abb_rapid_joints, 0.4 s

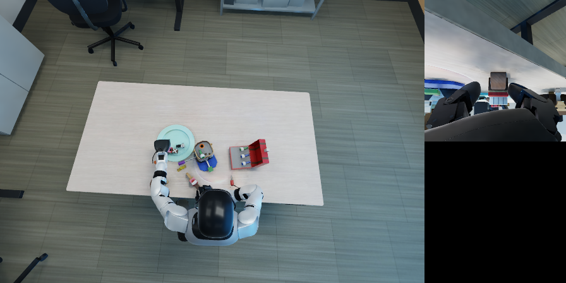R joints -57 -29 120 5 -98 39 -31, 147 75 30, 59 55 -59, -69 73 -1, 36, tips -10 60 131, -11 102 130, -47 41 57. L joints -44 42 -29 48 40 6 7, 362 297 38, 4 5 -100, 100 -5 4, 33, tips 4 63 123, 4 105 130, 45 46 56. Camera 65 16 1132, 32 1 -95, 8 -100 1
T_ROB_R: MoveAbsJ [-57.5,-29.3,119.7,5.4,-98.0,38.6,-31.3], vmax, fine, tool0;
T_ROB_R: g_MoveTo 35.6;
T_ROB_R: Set_thumb [-10.1,59.6,131.2];
T_ROB_R: Set_index [-11.4,102.2,129.6];
T_ROB_R: Set_middle [-47.3,40.7,57.2];
T_ROB_L: MoveAbsJ [-44.5,41.8,-28.8,47.6,40.4,5.5,6.7], vmax, fine, tool0;
T_ROB_L: g_MoveTo 32.9;
T_ROB_L: Set_thumb [3.7,63.2,123.3];
T_ROB_L: Set_index [3.7,105.0,129.6];
T_ROB_L: Set_middle [45.0,46.1,56.3];

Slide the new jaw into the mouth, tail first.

T_ROB_R: MoveAbsJ [-59.1,-26.9,123.5,6.7,-95.2,41.6,-32.3], vmax, fine, tool0;
T_ROB_R: g_MoveTo 43.2;
T_ROB_R: Set_thumb [-10.1,60.0,131.2];
T_ROB_R: Set_index [-11.3,101.8,129.5];
T_ROB_L: MoveAbsJ [-45.9,40.9,-29.1,52.8,40.6,3.6,8.9], vmax, fine, tool0;
T_ROB_L: g_MoveTo 0.0;
T_ROB_L: Set_middle [45.0,46.1,56.2];
